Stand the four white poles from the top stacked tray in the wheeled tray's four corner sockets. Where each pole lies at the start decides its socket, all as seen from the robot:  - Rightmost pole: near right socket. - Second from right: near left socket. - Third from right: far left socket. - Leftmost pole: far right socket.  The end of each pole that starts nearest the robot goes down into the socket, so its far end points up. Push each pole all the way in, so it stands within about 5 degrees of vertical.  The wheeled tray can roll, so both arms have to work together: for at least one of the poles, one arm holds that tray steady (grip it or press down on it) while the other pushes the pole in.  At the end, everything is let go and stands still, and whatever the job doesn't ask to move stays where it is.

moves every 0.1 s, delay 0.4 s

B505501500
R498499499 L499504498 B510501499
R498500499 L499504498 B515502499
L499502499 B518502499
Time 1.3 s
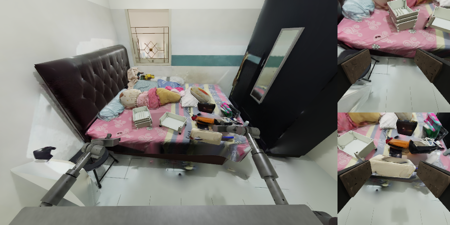C535 R604660422499565576600500502078e611626275 L390673398498566575600500502078e389628250 E500536

L499502499 B519502498
L500502499 B518502498
L500503499 B518502498
L499503499 B518503498
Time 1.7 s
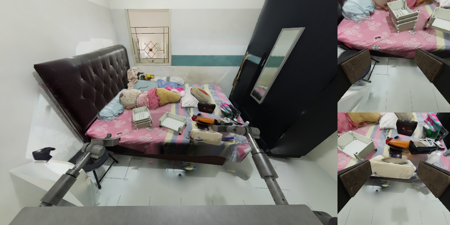C536 R604665418499565576600500501078e610631271 L390678396499566575600500501078e388633248 E500536

L499502499 B519503498
L499502499 B519503498
L500503499 B519502498
L500503499 B519502498
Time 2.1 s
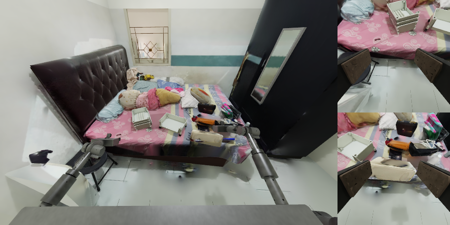C536 R604664421500565576600500500078e609630273 L390677399499566575600500501078e387632251 E500536

L499502499 B518502498
L499502498 B518503498
L500502498 B518503498
L500502499 B519503498
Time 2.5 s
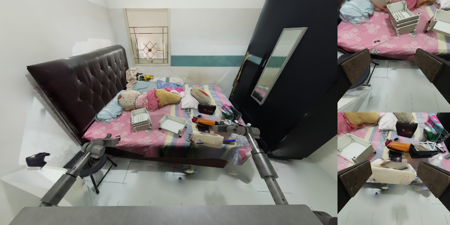C536 R603661420500565576600500500078e608627272 L389674400500566575600500500078e385629251 E500536

L499502499 B519502498
L499503499 B519502499
L499503499 B519502498
L499502499 B518503498
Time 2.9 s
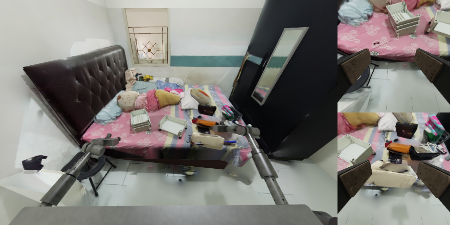C536 R604661419500565576600500499078e608627272 L390674400500566575600500500078e385629252 E500536

L500502499 B518503498
L500503499 B518503498
L499502499 B519502498
L499502499 B519502498
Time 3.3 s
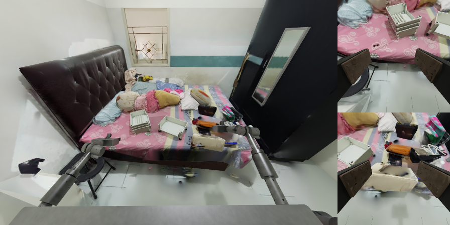C536 R603660422500565576600500500078e608626274 L389673401500566575600500500078e385628253 E500536

L499503499 B519502498
L499503498 B519503498
L499502498 B518503499
L500502499 B518503499
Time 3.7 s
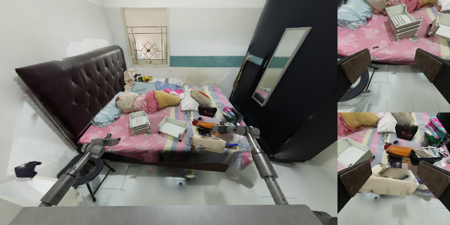C537 R604667421500565576600500500078e609633273 L390680400499566575600500501078e387635251 E500536

L500502499 B518502498
L499502499 B519502498
L499503499 B519502498
L500503499 B519503498
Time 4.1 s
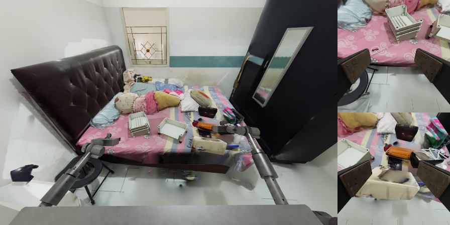C536 R604663418500565576600500500078e609629270 L390676396499566575600500501078e387631248 E500536

L500502499 B519503498
L499502499 B518503498
L499502499 B518502498
L499502499 B518502498
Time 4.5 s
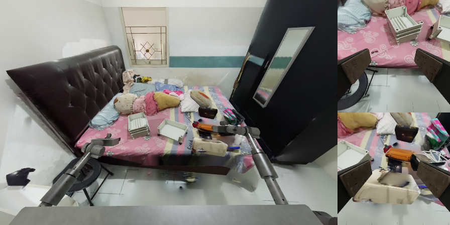C536 R605663419500565576600500500078e610629271 L391676397499566575600500501078e388631249 E500536

L500503499 B519502498
L500503499 B519502498
B519503498
B519503498
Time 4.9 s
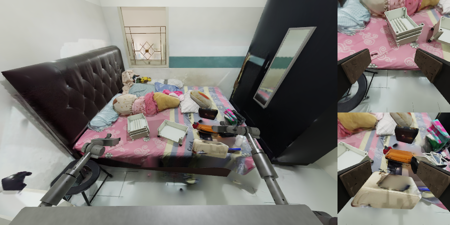C536 R603661419500565576600500500078e608627271 L389674398500566575600500501078e385629250 E500536

B519503498
B518502498
B518502498
B518502499
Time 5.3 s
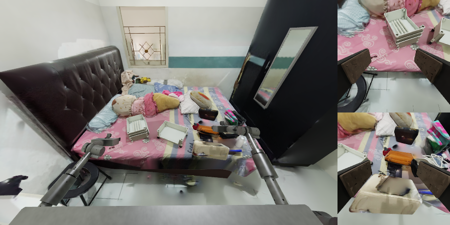C536 R605661420500565576600500500078e610627272 L391674400500566575600500500078e387629251 E500536

B518503499
B519503498
B519503498
B519502498
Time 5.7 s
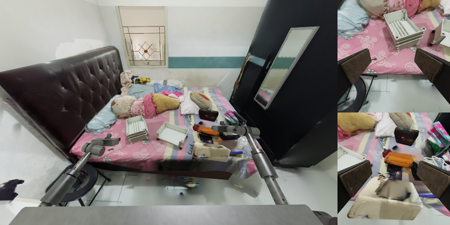C535 R604662419500565576600500500078e609628271 L390676398500566575600500501078e386630250 E500536

B519502498
B519502498
B518503498
B518503498
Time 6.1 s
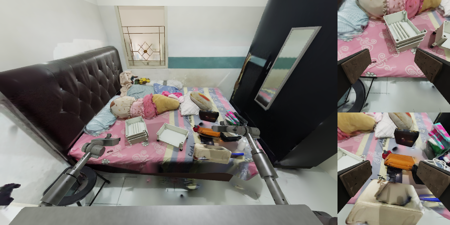C536 R604661422500565576600500501078e610627274 L390674400499566575600500501078e388629252 E500536

B518503498
B519502498
B519502498
B519502498
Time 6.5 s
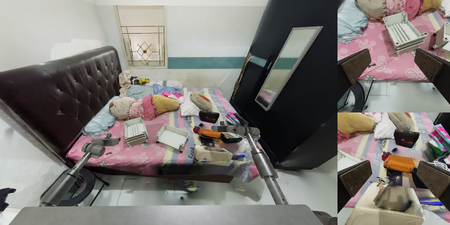C535 R602664424500565576600500500078e607630276 L388677404500566575600500500078e384632256 E500536

B519503498
B518503498
B518503498
B518502498
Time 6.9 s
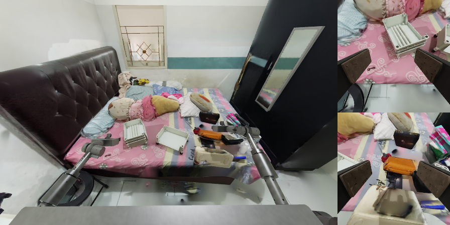C536 R602663418500565576600500500078e608629270 L388676396499566575600500501078e386631248 E500536

B519502498
B519502499
B519503498
B519503498
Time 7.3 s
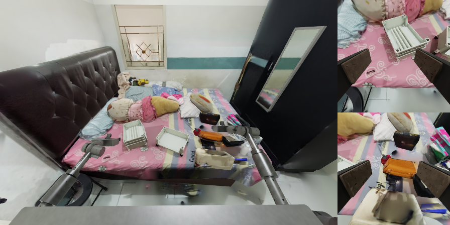C536 R602665418501565576600500498078e604631270 L387678400501566575600500499078e382633252 E500536

B518503498
B518502498
B518502498
B519502498
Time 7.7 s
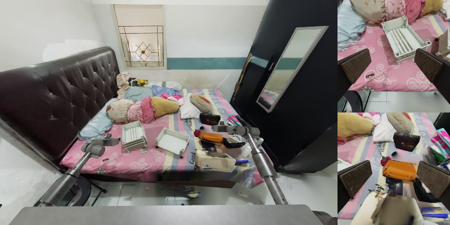C536 R603662422500565576600500500078e608628274 L388675401499566575600500501078e385630253 E500536

B519503498
B519503498
B519503498
B518502498
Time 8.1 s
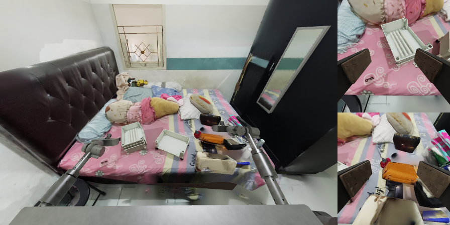C536 R601663416502565576600500498078e602629269 L386676400501566575600500498078e380631252 E500536

B518502499
B518502498
B518503498
B519503498
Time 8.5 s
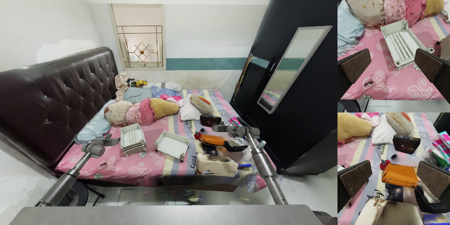C536 R602662419500565576600500500078e607628271 L388676399500566575600500500078e384630251 E500536

B519503498
B519502498
B519502498
B519502498
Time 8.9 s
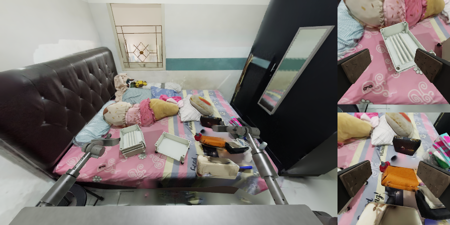C536 R603661421500565576600500499078e608628274 L389675401500566575600500500078e385630253 E500536

B518503498
B518503498
B518503499
B518502498
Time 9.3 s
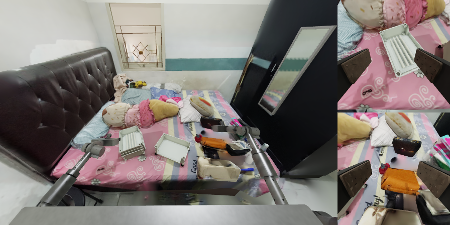C536 R605667423501565576600500499078e608633275 L390680403500566575600500500078e386635255 E500536

B519502498
B519502498
B519503498
B519503498
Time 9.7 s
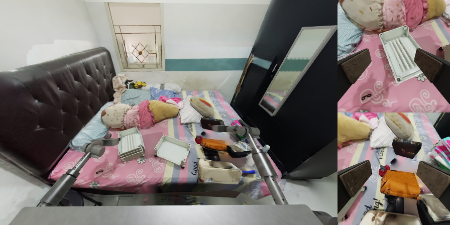C536 R603663419500565576600500500078e608629271 L389677398500566575600500501078e386631250 E500536

B519503498
B518502498
B518502498
B518502499
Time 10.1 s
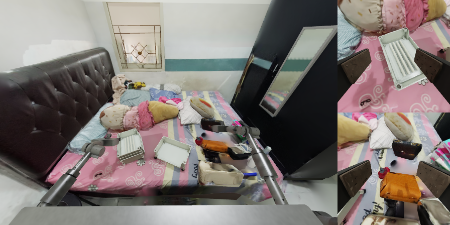C536 R604663420500565576600500499078e608629272 L389677400500566575600500500078e386631252 E500536

B518502498
B519503498
B519503498
B519503498
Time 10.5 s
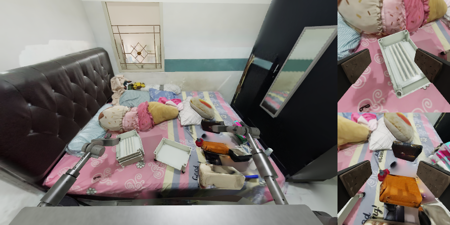C535 R599661420499565576600500501078e605628272 L385675397499566575600500502078e383630249 E500536

B519503498
B518502498
B518502498
B518502498
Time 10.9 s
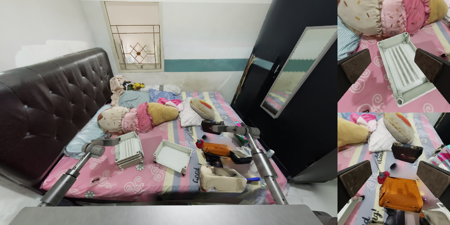C536 R604663418501565576600500499078e607629271 L389676399500566575600500500078e385631251 E500536

B519502498
B519503498
B519503498
B519503498
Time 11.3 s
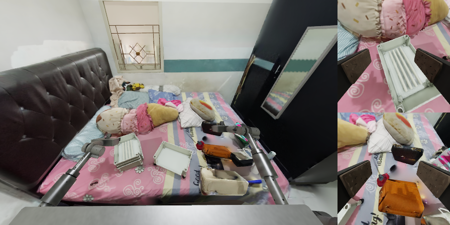C536 R604664415500565576600500500078e609630268 L390678395500566575600500500078e386632247 E500536

B518502498
B518502499
B518502499
B519502498
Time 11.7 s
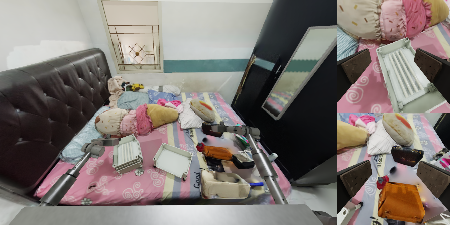C536 R601665416500565576600500499078e605631268 L387678396500566575600500500078e383633248 E500536

B519502498
B519503498
B519503498
B518503498
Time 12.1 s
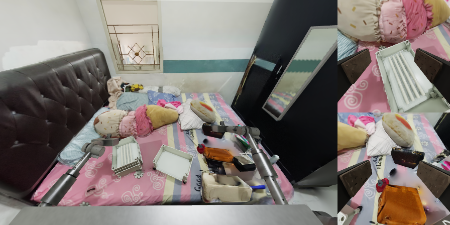C536 R600665423500565576600500500078e605631275 L386678402500566575600500500078e382633254 E500536

B518502498
B518502498
B518502498
B519502498
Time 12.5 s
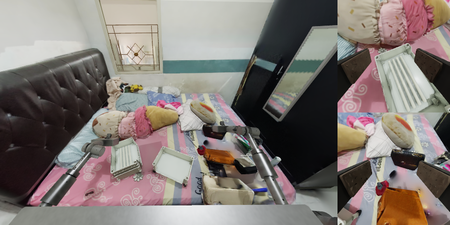C536 R605663420500565576600500499078e609629273 L391676401500566575600500500078e387631253 E500536

B519502498
B514502499
B509501499
hold
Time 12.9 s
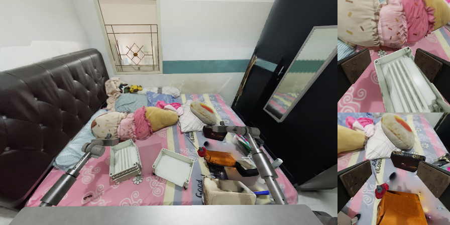C536 R602662421501565576600500499078e606628273 L388676402500566575600500500078e384630253 E500536

hold
hold
E500566
E500566
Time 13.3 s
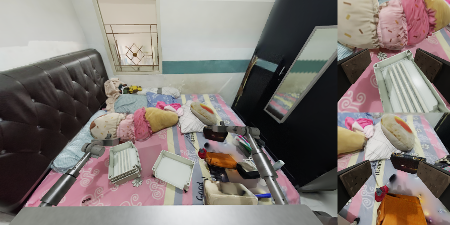C535 R604659420500565576600500500078e610625272 L390672398499566575600500501078e387627250 E500538

E500524
hold
hold
R498496488500494500500 L503485494496497499500
